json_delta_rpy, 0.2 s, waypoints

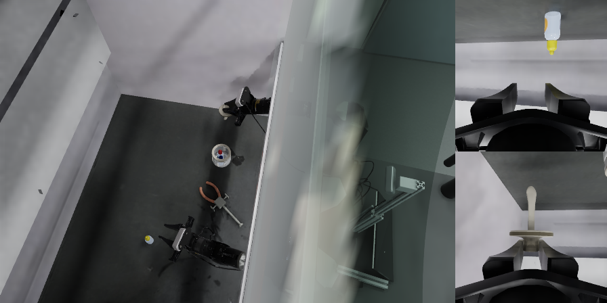R 519 -318 197, 91 -4 -42, 4 100 -1, 22. L 625 202 119, 97 -15 -21, 15 99 0, 38. Camera 352 386 1295, 10 -42 -90, -97 -23 0

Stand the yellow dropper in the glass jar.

{"right": {"position": {"x": 0.0, "y": 0.1, "z": 0.1}, "rotation": {"roll": 0.0, "pitch": -0.1, "yaw": 0.0}, "grip": 0.00}, "left": {"position": {"x": 25.3, "y": 29.4, "z": -18.6}, "rotation": {"roll": 0.2, "pitch": 0.8, "yaw": 2.7}, "grip": 0.45}}
